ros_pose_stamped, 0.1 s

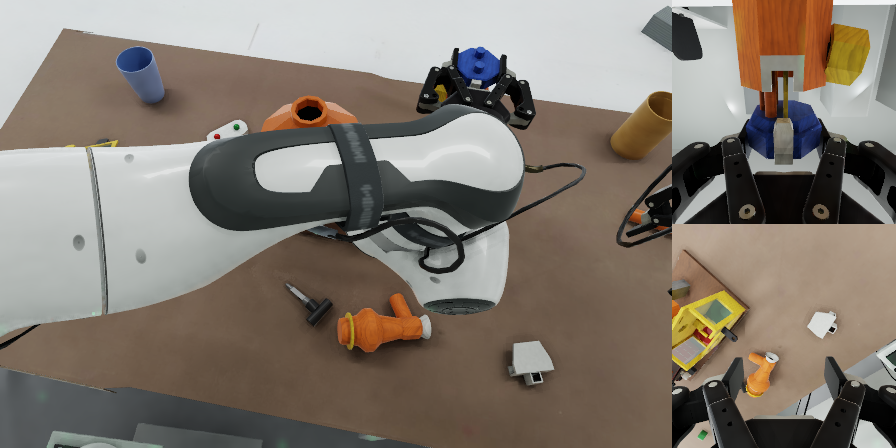R 399 -329 300, 7 24 -97, -74 -64 -22, 75. L 624 -100 355, 100 -2 0, 2 100 0, 59. Camera 140 4 763, 45 8 -89, 19 -98 1
right_pose: {position: {x: 0.3987, y: -0.3287, z: 0.3004}, orientation: {x: -0.904, y: 0.407, z: 0.017, w: 0.128}}
right_gripper: {position: 0.0749}
left_pose: {position: {x: 0.6237, y: -0.1004, z: 0.3548}, orientation: {x: 0.007, y: 0.706, z: -0.004, w: 0.708}}
left_gripper: {position: 0.0588}

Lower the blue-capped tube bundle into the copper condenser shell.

right_pose: {position: {x: 0.3986, y: -0.3288, z: 0.3003}, orientation: {x: -0.904, y: 0.407, z: 0.017, w: 0.128}}
right_gripper: {position: 0.0752}
left_pose: {position: {x: 0.6247, y: -0.1013, z: 0.3460}, orientation: {x: 0.010, y: 0.699, z: -0.003, w: 0.715}}
left_gripper: {position: 0.0187}
